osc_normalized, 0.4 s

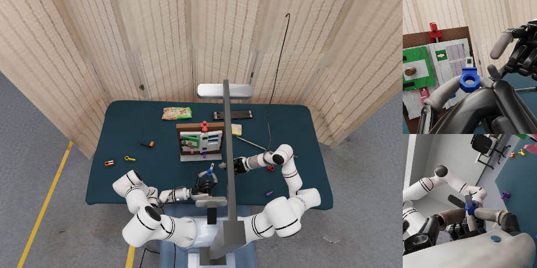R 297 -55 227, -17 99 -2, 42 5 -91, 13, tips 14 97 113, 4 114 148, -8 78 94, -25 82 77, -43 76 77. L 267 -4 212, 92 -35 18, -31 -93 -19, 24, tips 19 95 117, 44 116 141, 34 75 79, 51 74 70, 61 80 51. Camera -129 49 1255, 51 -2 -86, -2 -100 0

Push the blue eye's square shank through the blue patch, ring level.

[-0.034, -0.320, -0.167, -0.271, 0.063, -0.068, 0.54, -0.001, -0.002, 0.007, 0.000, 0.008, 0.003, 0.000, 0.000, 0.000, 0.000, 0.000, 0.000, 0.000, 0.000, 0.000, 0.177, 0.007, -0.114, -0.042, 0.214, 0.197, 1.00, 0.000, 0.000, 0.000, 0.000, 0.000, 0.000, 0.000, 0.000, 0.000, 0.000, 0.000, 0.000, 0.000, 0.000, 0.000]
